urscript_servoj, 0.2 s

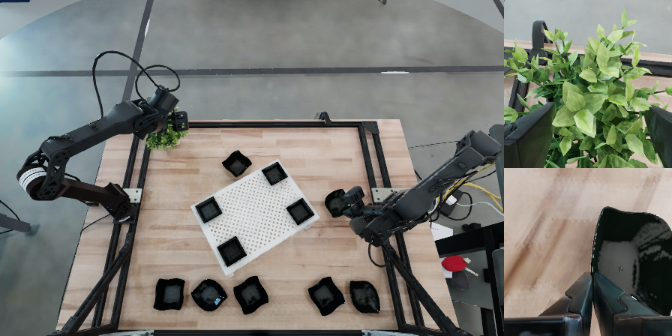R joints 38 49 20 -51 30 0, -11 -306 48, 30 44 -85, 74 45 50, 2. L joints 48 76 59 -48 -26 -42, 274 316 166, 57 6 -82, 10 -99 0, 59. Camera -256 12 930, 43 0 -91, 0 -100 -1
servoj([0.6606, 0.8471, 0.3513, -0.8863, 0.5222, 0.0004]) # right
rq_move(249) # right
servoj([0.8343, 1.3308, 1.0320, -0.8398, -0.4483, -0.7285]) # left
rq_move(67) # left

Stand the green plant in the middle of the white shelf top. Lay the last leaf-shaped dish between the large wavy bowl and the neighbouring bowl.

servoj([0.6572, 0.8217, 0.4043, -0.9605, 0.5216, -0.0036]) # right
rq_move(255) # right
servoj([0.8350, 1.3265, 1.0868, -0.8959, -0.4468, -0.7311]) # left
rq_move(195) # left
